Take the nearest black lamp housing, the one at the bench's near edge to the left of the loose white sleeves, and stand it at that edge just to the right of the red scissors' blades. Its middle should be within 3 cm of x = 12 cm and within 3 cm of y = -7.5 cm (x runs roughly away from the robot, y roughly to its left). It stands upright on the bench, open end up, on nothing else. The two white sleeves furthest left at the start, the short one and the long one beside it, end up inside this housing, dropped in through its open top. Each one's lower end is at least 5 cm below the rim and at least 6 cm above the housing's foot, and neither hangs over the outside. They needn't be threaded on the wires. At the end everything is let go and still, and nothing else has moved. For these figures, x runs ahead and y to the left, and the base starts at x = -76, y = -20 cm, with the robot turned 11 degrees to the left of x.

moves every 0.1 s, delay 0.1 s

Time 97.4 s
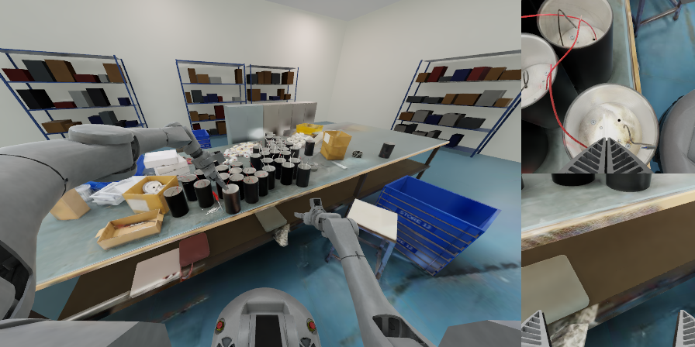C530 R569664408504564577600498497118e554606260 L454624415540590516539499408000e425520320 E500530

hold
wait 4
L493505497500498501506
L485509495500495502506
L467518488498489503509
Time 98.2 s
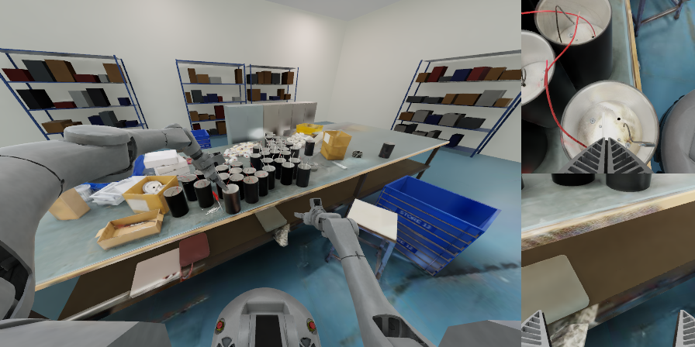C530 R569664408504564577600498497118e554606260 L450628414538591518543500410002e420520318 E500530

L452524484497485504508
L442531480496483505511
L441534478496482505508
L450534480496483504510
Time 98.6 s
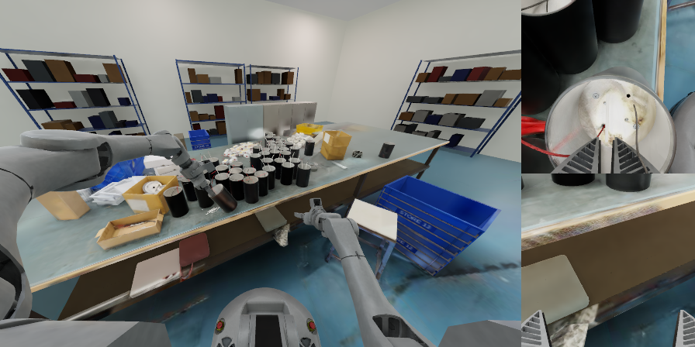C530 R569664408504564577600498497118e554606260 L432638408529593522560501420013e412522314 E500530

L458532483496485504507
L477533492497491502500
L491536498498497501500
L502529503
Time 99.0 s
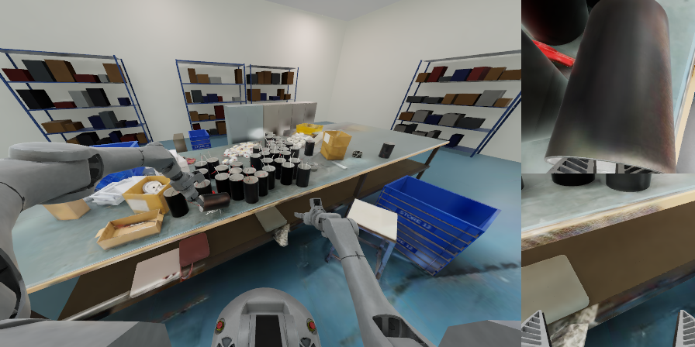C530 R569664408504564577600498497118e554606260 L420652405522595522571500429019e410528313 E500530

L506521503e510517505
L504511501e504510502
L500509495
L499502499
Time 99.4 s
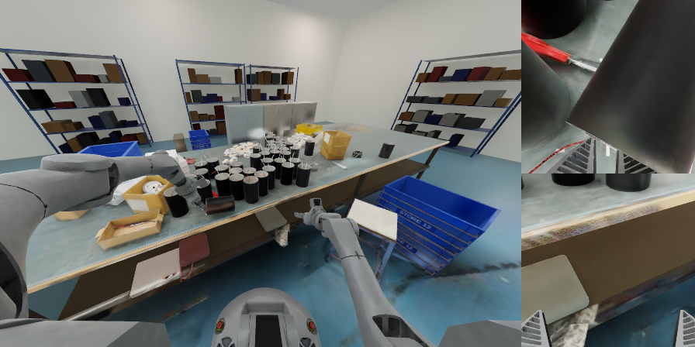C530 R569664408504564577600498497118e554606260 L421656406522595522571500429019e413532314 E500530

hold
hold
hold
hold
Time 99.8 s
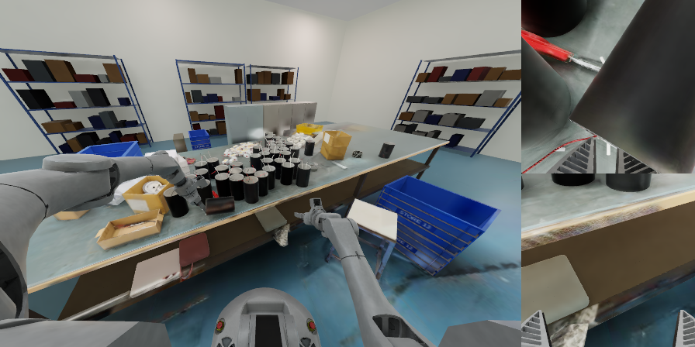C530 R569664408504564577600498497118e554606260 L422656406522595522571500429019e413532314 E500530

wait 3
L497495498
L495490497
L492485497
L491484496
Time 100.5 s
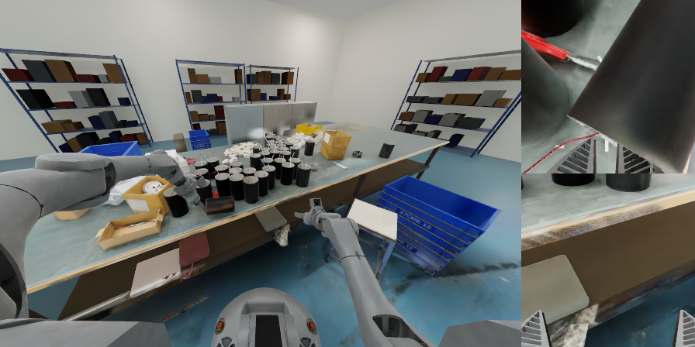C530 R569664408504564577600498497118e554606260 L420653404523595522570500429019e410530313 E500530

L491483496
L491483496
L492483496
L493484495501500500500
